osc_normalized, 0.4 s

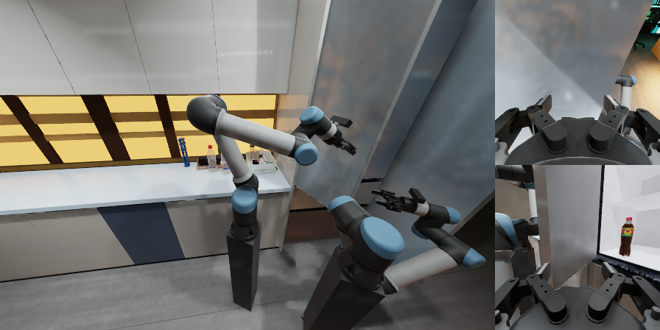R 376 -370 125, 10 99 1, 99 -10 0, 85. L 321 -144 391, 47 -66 -58, -82 -58 0, 85. Camera -460 52 666, 81 32 -49, 37 -93 0

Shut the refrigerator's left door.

[0.000, 0.000, 0.000, 0.000, 0.000, 0.000, -1.00, 0.115, -0.082, 0.002, -0.001, -0.003, 0.077, -0.99]
